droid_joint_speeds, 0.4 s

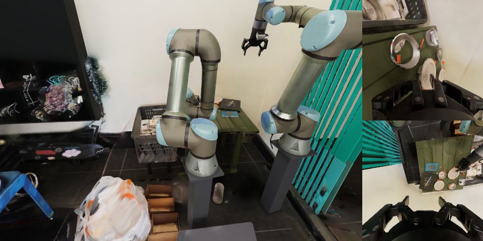R joints 80 -106 97 -99 -94 10, 460 -231 420, 30 -11 -95, 34 94 0, 88. L joints 63 -56 136 -222 -100 99, 546 91 47, 61 -50 -62, 47 -40 79, 34. Camera -581 531 603, 84 -23 -49, -26 -96 0

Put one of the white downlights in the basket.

[0.00, 0.00, 0.00, 0.00, 0.00, 0.00, 0.00, 0.01, 0.01, -0.01, -0.01, -0.02, -0.01, 1.00]
